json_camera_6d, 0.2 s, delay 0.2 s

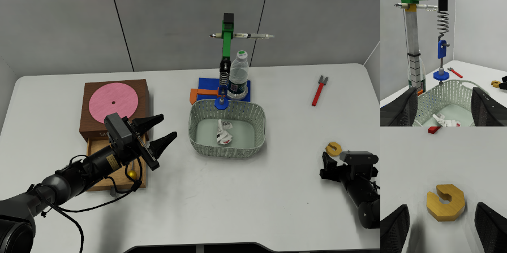R 417 84 916, -3 -53 85, 100 -4 1, 59. L -57 1 745, 82 -49 29, 57 71 -42, 47. Camera 880, -3 -48 -88
{"right": {"position": [0.417, 0.084, 0.916], "rotation": [-0.027, -0.846, -0.533, 0.999, -0.037, 0.009], "gripper": 0.059}, "left": {"position": [-0.057, 0.001, 0.745], "rotation": [0.003, -0.507, -0.862, 0.566, 0.711, -0.417], "gripper": 0.047}}

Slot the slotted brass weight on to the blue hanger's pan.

{"right": {"position": [0.419, 0.070, 0.936], "rotation": [-0.040, -0.837, -0.547, 0.999, -0.042, -0.008], "gripper": 0.059}, "left": {"position": [-0.057, 0.001, 0.745], "rotation": [0.003, -0.507, -0.862, 0.566, 0.711, -0.417], "gripper": 0.048}}
